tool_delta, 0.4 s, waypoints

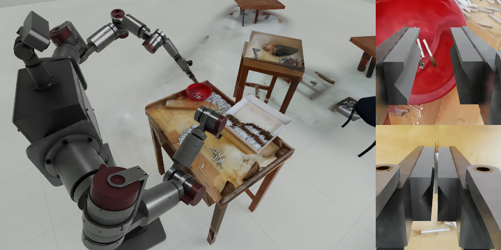R 155 841 716, 31 86 42, 73 7 -68, 3. L 44 746 1090, 53 85 10, 29 -7 -95, 21. Camera 917, 0 73 69, 100 0 0

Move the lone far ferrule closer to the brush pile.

R489489514494499519497 L500500500500500500501
